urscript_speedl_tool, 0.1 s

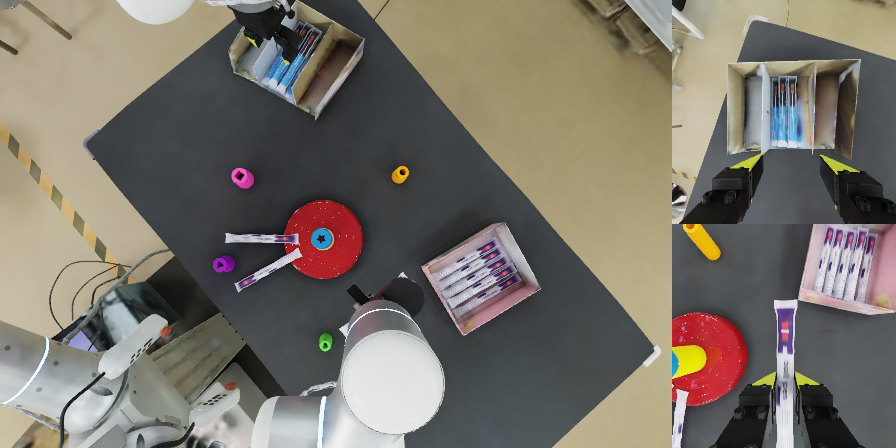R 74 737 -121, 5 100 4, 68 0 -74, 17. L -118 692 365, 0 100 0, 86 0 -51, 59. Camera 845, 0 100 5, 100 0 0

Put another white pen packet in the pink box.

speedl(in_tool([0.122, 0.069, 0.022, 0.01, -0.03, 0.17]), a=5) # right
rq_move(255) # right
speedl(in_tool([0.000, 0.000, 0.000, 0.00, 0.00, 0.00]), a=5) # left
rq_move(75) # left
